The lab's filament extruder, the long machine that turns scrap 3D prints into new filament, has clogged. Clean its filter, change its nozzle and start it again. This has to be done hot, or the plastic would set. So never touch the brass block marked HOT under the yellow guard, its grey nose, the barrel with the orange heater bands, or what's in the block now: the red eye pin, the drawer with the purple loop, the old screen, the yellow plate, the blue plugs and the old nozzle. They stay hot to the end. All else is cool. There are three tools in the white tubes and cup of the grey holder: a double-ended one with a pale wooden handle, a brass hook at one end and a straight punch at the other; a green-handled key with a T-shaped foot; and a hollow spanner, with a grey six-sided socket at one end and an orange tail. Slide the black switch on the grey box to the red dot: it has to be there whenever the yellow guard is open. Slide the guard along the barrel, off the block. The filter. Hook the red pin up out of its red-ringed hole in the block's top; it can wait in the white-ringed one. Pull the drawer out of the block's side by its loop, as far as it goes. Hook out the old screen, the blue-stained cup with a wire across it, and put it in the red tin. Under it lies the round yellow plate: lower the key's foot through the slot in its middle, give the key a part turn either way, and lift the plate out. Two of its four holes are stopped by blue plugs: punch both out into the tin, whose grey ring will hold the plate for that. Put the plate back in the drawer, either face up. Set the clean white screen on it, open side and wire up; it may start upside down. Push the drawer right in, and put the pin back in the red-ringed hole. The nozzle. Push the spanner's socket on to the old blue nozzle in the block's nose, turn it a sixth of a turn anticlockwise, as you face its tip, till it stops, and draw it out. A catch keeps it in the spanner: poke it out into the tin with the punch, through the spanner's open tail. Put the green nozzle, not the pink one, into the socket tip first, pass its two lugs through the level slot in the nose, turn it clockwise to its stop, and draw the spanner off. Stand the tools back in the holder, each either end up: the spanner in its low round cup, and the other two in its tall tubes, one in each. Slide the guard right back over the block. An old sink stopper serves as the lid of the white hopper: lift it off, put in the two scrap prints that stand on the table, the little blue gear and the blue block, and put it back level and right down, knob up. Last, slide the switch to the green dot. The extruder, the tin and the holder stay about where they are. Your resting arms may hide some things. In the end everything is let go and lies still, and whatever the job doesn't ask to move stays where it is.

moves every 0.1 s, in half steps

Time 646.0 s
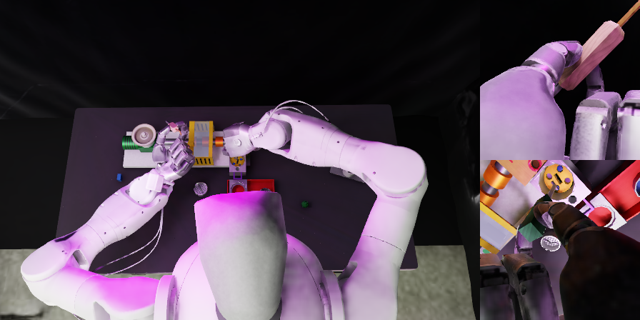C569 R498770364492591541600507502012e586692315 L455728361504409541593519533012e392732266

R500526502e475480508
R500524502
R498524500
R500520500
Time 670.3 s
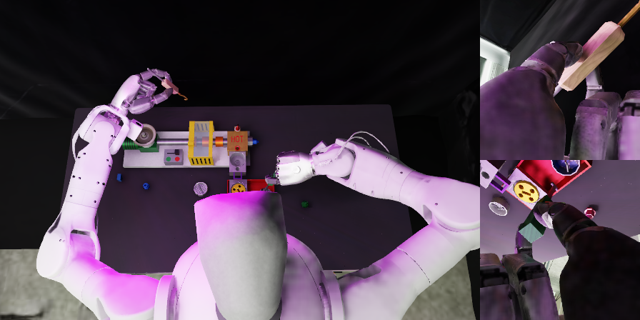C569 R527770340464589526593537504012e616690294 L455719386598511519481500598012e398734276

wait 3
R494500500500496500490e494498505
R480498502504488498490e480490522
R460496503508480495490e461478539
R444492501511472491490e442466551
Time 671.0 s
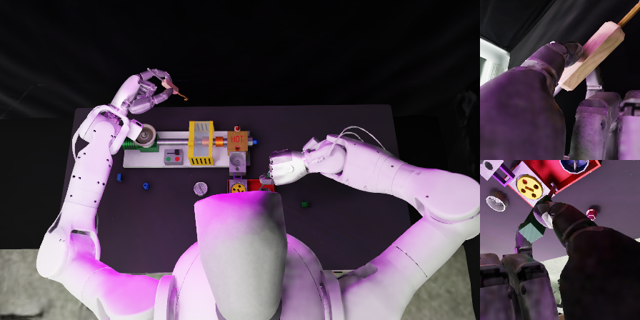C569 R521770340463589525593534515012e610687299 L455719386598511519481500598012e398734276

R436490499513464489490e423458556
R432492497515460487490e409452555
R432494497517458483490e402450548
R438496495517460483490e399450538
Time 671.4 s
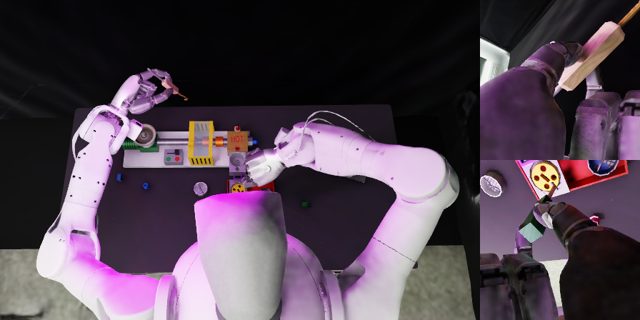C569 R508768340465590525587521545012e591678309 L455719386598511519481500598012e398734276

R446498492515462483490e402454524
R456498494513468485490e415460515
R470498496511476489490e433470507
R484500497507486493490e462482501
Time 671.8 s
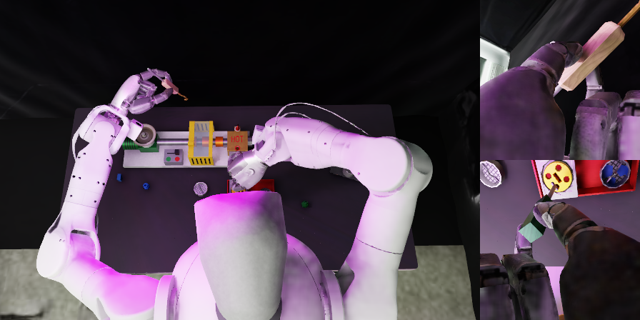C569 R500768339468591526577509563012e575670313 L455719386598511519481500598012e398734276

R494500500502494496490e486494501
hold
hold
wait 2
R500508498502504502490
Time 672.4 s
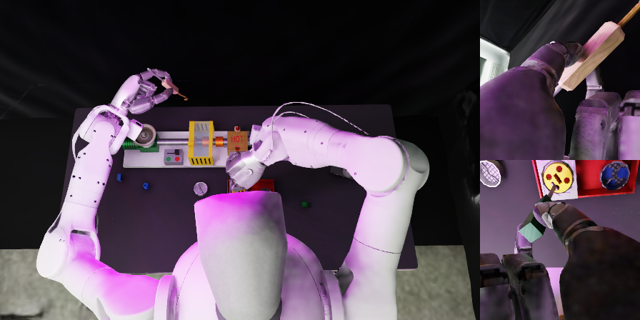C569 R499768339469591527577507564012e574670313 L455719386598511519481500598012e398734276

R500516496502506502490
R502522498502506502490
R502526500
R502526500e490508505
